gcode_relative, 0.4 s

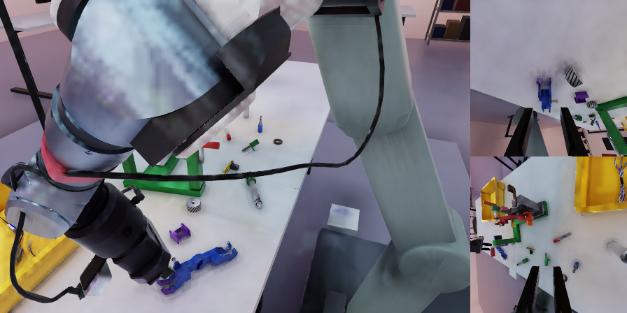R 288 -264 200, 25 52 -82, 2 -85 -53, 17. L 181 388 75, -22 -37 -90, 83 -56 3, 39. Camera -87 676 538, 33 -77 -54, -92 -39 -1

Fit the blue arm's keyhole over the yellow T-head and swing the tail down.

T1 G91 G1 X0.7 Y0.0 Z0.8 A-0.1 B0.0 C-0.1 S16.7
T2 G91 G1 X-2.1 Y3.3 Z-3.5 A0.4 B1.4 C1.0 S39.4
